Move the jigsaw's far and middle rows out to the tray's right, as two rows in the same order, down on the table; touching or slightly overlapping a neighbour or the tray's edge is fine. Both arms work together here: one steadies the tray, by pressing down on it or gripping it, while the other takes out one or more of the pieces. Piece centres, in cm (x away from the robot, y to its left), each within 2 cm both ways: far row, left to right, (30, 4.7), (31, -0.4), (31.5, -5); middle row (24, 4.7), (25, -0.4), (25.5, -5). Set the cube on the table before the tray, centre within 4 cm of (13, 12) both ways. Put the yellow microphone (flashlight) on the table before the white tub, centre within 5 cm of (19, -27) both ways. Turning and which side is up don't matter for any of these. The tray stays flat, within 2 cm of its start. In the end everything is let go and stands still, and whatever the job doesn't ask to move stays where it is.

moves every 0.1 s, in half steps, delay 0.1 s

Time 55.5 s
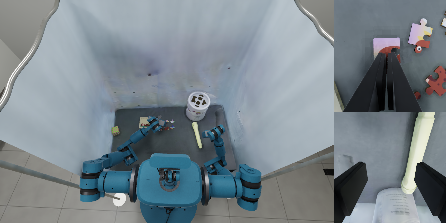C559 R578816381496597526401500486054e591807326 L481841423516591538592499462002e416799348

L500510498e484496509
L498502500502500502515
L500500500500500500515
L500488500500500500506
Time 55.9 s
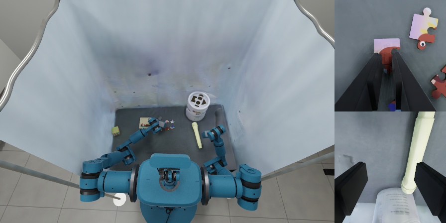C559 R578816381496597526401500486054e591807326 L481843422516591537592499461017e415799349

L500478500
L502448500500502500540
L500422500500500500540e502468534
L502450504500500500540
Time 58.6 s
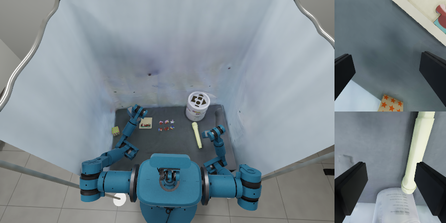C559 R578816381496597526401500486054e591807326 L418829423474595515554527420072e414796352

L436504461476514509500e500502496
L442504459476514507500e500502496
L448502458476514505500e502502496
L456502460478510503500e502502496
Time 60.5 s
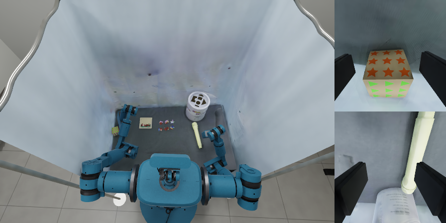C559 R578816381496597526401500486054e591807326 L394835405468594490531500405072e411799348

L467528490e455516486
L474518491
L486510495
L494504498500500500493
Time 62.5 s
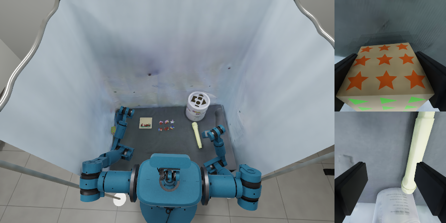C559 R578816381496597526401500486054e591807326 L389835403468594490530500405056e405801347

hold
L514498495500504500490
L526498491500508500490
L555498483500520500490
L581494474500530500490
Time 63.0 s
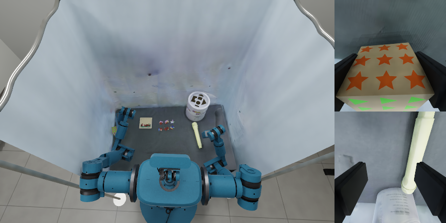C559 R578816381496597526401500486054e591807326 L395834401467594493523500403056e408802345

L603494467500538500490
L616494464500544500490
L620496462500544500490e537512478
L620496462500544500490e533508482
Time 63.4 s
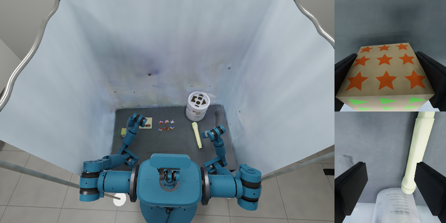C559 R578816381496597526401500486054e591807326 L419832393466594504491501400056e417806339

L618498464498544500490
L620500464498544498490
L620502462500544498490
L620504460500544500490
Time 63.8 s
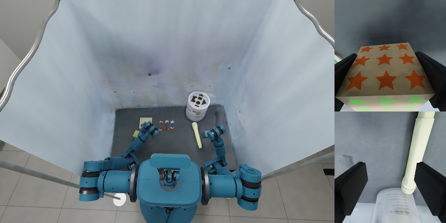C559 R578816381496597526401500486054e591807326 L445832386470594514459500409056e426806335

L608510463500540500490e532496492
L601514467500536500490e524494495
L559524481500528502490
L524534493500518500490
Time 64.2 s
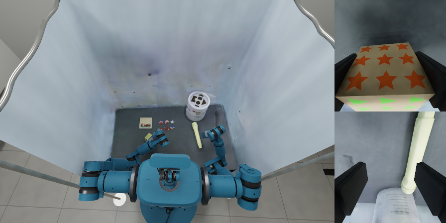C559 R578816381496597526401500486054e591807326 L466835379475594522435501424056e431806332

L506524496500508500490
L500512498
L500504500500500500517
L498498498500500500517
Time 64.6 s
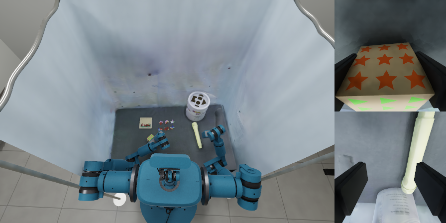C559 R578816381496597526401500486054e591807326 L467838379475594523433501426064e431807331

L500492500500500500508
L500484500
L500466500
L502450500
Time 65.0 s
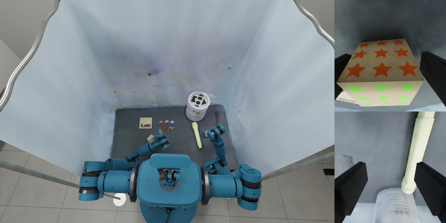C559 R578816381496597526401500486054e591807326 L466835378475594523433500426072e432806332

L502446502
L502446502
L502462500
L502476502
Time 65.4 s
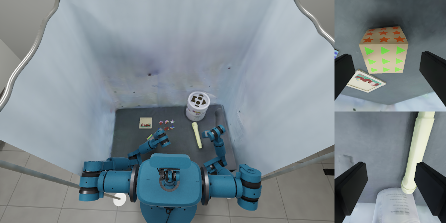C559 R578816381496597526401500486054e591807326 L466824378475594523433500426072e436803335

L500490500
hold
hold
hold
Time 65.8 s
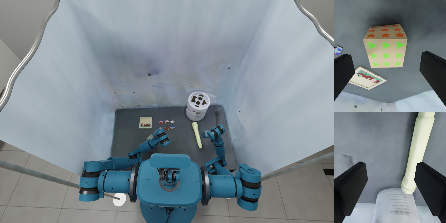C559 R578816381496597526401500486054e591807326 L466823379475594523433501426072e437802336

hold
hold
hold
hold
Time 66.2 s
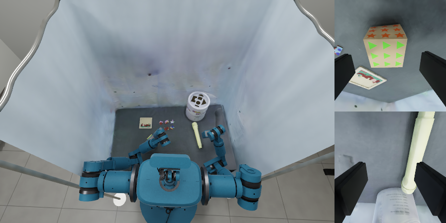C559 R578816381496597526401500486054e591807326 L466823379475594523433501426072e437802336

hold
hold
hold
hold
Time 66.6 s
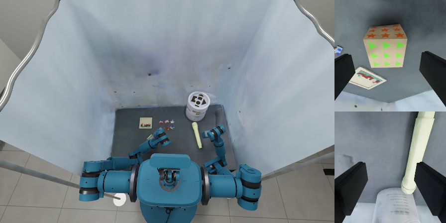C559 R578816381496597526401500486054e591807326 L466823379475594523433501426072e437802336

hold
hold
hold
hold
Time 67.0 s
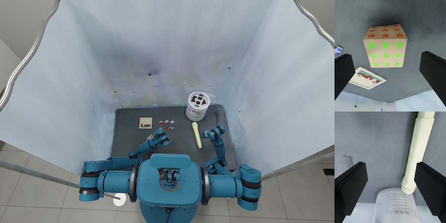C559 R578816381496597526401500486054e591807326 L466823379475594523433501426072e437802336

done
